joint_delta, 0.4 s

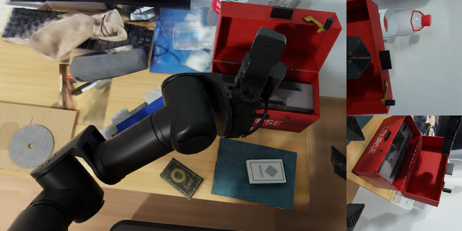R joints 31 -18 -36 -147 -10 54 52, 375 -315 183, 71 41 -57, 50 -86 1, 105. L joints -39 9 -50 -106 57 43 58, 562 -123 255, 88 -26 -40, -28 -96 -1, 2. Camera 155 49 835, 33 4 -94, 11 -99 0

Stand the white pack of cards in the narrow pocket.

R514330557663494280660491 L475791569330636586254499
